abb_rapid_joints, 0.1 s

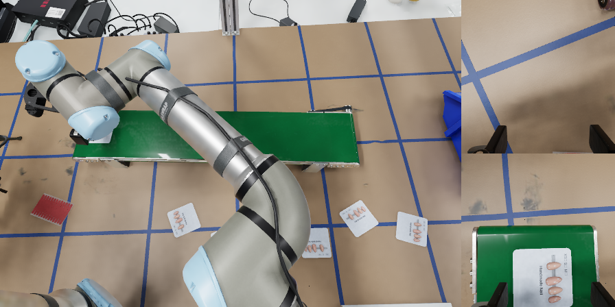R joints 135 -21 18 -101 -89 -42, 586 383 116, 15 20 -97, 99 -8 14, 82. L joints -38 -99 -124 -48 90 -17, 382 645 62, 0 0 -100, 94 -35 0, 79. Camera 173 -22 811, 41 4 -91, -2 -100 -5
T_ROB_R: MoveAbsJ [134.5,-21.1,17.9,-101.2,-89.3,-41.7], vmax, fine, tool0;
T_ROB_R: g_MoveTo 82.2;
T_ROB_L: MoveAbsJ [-37.9,-99.2,-124.3,-47.6,89.5,-17.4], vmax, fine, tool0;
T_ROB_L: g_MoveTo 79.3;

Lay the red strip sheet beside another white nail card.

T_ROB_R: MoveAbsJ [134.5,-20.9,16.5,-100.0,-89.3,-41.7], vmax, fine, tool0;
T_ROB_R: g_MoveTo 82.8;
T_ROB_L: g_MoveTo 79.0;
